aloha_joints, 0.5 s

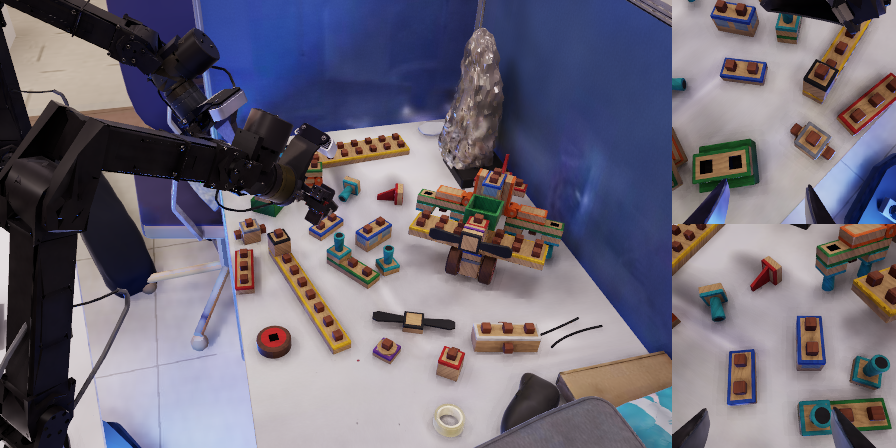R joints 30 109 76 -5 9 7, 467 -45 126, 72 28 -64, 35 -94 -1, 68. L joints -18 89 63 -22 18 31, 368 110 140, 43 -53 -73, -82 -57 -7, 44. Camera 161 -819 740, 31 71 -63, 92 -40 0
[-0.308, 1.551, 1.092, -0.390, 0.309, 0.534, 0.50, 0.532, 1.903, 1.330, -0.086, 0.160, 0.122, 0.77]

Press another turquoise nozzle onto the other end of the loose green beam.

[-0.307, 1.557, 1.094, -0.389, 0.308, 0.534, 0.51, 0.551, 2.138, 1.524, 0.007, 0.081, 0.053, 0.71]
